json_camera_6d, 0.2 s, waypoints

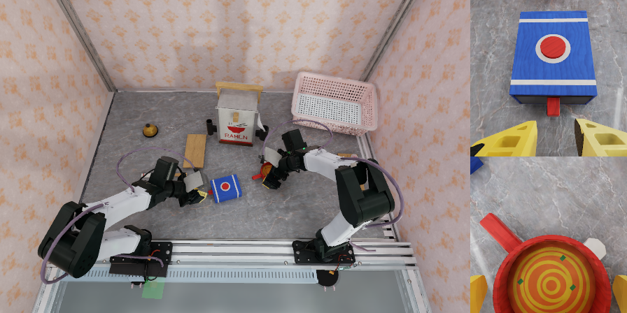R 137 56 1009, -46 26 85, 42 -78 46, 93. L -118 123 941, 71 14 69, 31 82 -48, 27. Camera 939, 1 -50 -86
{"right": {"position": [0.137, 0.056, 1.009], "rotation": [-0.785, -0.567, -0.250, 0.419, -0.782, 0.461], "gripper": 0.093}, "left": {"position": [-0.118, 0.123, 0.941], "rotation": [0.632, -0.559, -0.537, 0.313, 0.818, -0.483], "gripper": 0.027}}

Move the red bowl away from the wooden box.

{"right": {"position": [0.136, 0.056, 1.011], "rotation": [-0.785, -0.567, -0.248, 0.421, -0.783, 0.459], "gripper": 0.093}, "left": {"position": [-0.118, 0.123, 0.941], "rotation": [0.632, -0.559, -0.537, 0.313, 0.818, -0.483], "gripper": 0.028}}
